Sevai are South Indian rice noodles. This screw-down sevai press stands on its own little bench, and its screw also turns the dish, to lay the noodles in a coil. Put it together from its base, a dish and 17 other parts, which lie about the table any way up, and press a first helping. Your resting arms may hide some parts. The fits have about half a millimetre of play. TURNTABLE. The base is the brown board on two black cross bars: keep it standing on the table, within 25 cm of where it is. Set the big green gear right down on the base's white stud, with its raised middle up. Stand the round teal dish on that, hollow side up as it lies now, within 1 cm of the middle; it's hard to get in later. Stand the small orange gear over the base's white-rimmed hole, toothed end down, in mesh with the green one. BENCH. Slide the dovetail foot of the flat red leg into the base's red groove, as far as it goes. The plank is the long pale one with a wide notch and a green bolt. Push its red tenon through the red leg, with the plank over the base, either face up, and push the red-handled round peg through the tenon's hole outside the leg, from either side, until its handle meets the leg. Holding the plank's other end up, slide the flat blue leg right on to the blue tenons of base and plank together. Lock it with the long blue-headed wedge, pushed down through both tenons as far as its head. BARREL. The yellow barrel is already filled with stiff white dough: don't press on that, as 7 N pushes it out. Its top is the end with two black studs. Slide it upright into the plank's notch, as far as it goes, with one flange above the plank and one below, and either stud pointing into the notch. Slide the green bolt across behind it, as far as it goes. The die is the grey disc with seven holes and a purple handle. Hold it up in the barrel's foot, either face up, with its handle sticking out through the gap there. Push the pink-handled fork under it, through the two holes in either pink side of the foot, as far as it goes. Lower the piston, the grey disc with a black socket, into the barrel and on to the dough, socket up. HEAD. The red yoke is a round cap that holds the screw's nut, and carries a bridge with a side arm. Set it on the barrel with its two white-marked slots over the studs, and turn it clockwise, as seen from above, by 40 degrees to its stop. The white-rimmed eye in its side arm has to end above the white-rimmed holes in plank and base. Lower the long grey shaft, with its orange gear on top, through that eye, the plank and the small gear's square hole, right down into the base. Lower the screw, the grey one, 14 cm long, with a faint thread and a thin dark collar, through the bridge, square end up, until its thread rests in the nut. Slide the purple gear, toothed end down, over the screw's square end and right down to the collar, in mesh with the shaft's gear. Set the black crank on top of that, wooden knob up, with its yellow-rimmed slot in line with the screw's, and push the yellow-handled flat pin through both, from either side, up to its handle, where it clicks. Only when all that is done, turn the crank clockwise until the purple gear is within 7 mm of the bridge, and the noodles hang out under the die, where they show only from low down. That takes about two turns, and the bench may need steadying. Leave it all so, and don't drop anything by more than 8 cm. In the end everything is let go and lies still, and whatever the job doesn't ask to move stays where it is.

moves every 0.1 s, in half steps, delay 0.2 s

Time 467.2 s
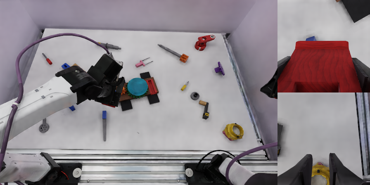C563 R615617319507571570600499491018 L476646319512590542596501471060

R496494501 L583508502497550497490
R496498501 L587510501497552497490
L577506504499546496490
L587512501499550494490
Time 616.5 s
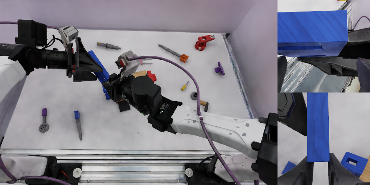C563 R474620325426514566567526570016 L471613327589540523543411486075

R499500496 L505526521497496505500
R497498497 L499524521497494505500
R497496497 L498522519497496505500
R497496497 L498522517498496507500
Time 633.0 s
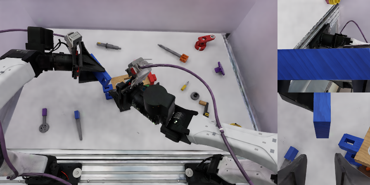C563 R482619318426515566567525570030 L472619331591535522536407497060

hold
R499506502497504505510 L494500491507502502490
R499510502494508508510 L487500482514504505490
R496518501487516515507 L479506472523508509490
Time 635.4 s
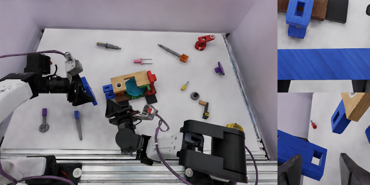C563 R479644316480504598541591505039 L459646324585547523538475411060

R497528505501530555500 L510588539534520522490
R501518504502522543500 L509570527525514519490
R501518506503518536500 L519558518515508513490
R499516506502516533500 L527546510509502510490
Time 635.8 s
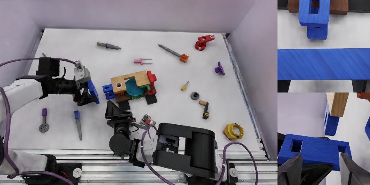C563 R479650316494501600519598500039 L460657330584550522529494405060

R495518505501514531500 L534544504504500507490
R495518514501510520500 L524542498498498507490
R496512517501506514500 L511536495493494506490
R496504524500502510500 L501530494493494506490
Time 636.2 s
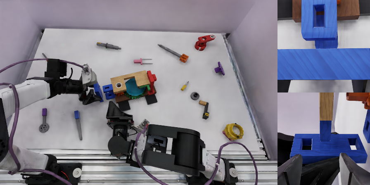C563 R479653317502500600506600500039 L464661333584550523524503403060

R496502526500502508500 L500528490491494506490
R497504530 L499528486489494507490
R493504531 L501530485489494505490
R491506529 L501526485491496504490
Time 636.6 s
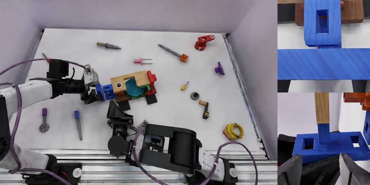C563 R480654318504500600501600500039 L464661334583550524525504403060

R489508521 L500518490493496504490
R485510516 L499508496
R484510512499494496500
R484510510499494496500
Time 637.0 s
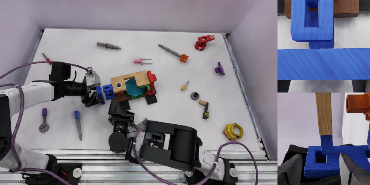C563 R481653321506500600498600500039 L464665332582553523527500404060

R484512510499494496500
R486512510499496496500 L502496500
R488512509499496494500 L502496500
R493510506
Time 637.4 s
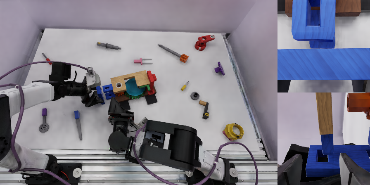C563 R480653321506500600498600500039 L464665332581553524528500404060

R496506501
hold
hold
hold
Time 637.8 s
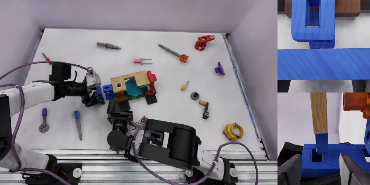C563 R479654322504500600501600500039 L464665332581553523528500404060

hold
R496498516500498502500
R493500531502496501500
R495500545
R497502546
R499498539
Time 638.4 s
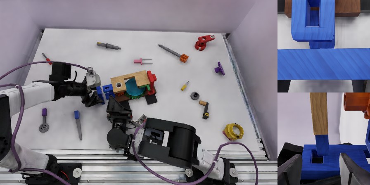C563 R478655325503500600500600500039 L464665332581553523528500404060

R495494522
R496496516
R499498515
R502498518501500498500
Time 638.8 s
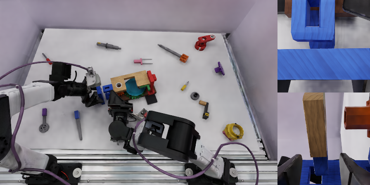C563 R479655331503500600499600500039 L464665332581553523528500404060

R503498520
R503498520500502498500
R502498518
R503498514
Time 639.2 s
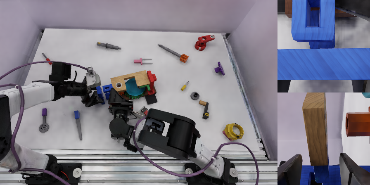C563 R479655333503500600499600500039 L464665332581553524528500404060

R502496508
R499494504
R499492502
R499492502
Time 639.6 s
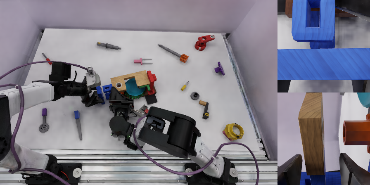C563 R480655335504500600501600500039 L464665332581553524528501404060

R500492502
R500492502
R500492502
R500492502
R500492500
R500492500
R500494500
R500494500
R500486500502502500500
R500478498
R500468498
R501456498502502501500
R501460498
R501470498
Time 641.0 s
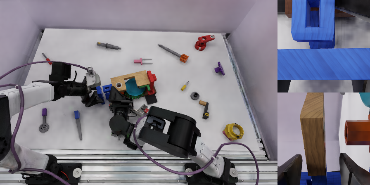C563 R479654335503500600501600500039 L464665332581553524528500404060

R503488497
R503496495
R503494497
R503494495
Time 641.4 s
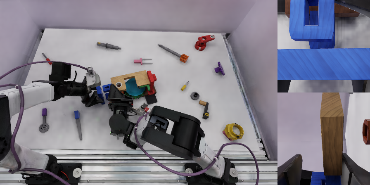C563 R479651335503499600499600501039 L464665332581553524528500404060

R503492497
R503492497
R506492499
R506496499
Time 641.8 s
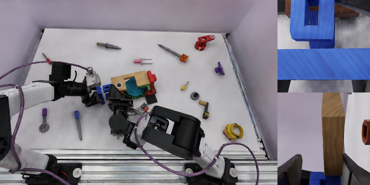C563 R479650335503499600500600501039 L464665332581553524528500404060

R506502499
R506506499
R504506499
R504504499
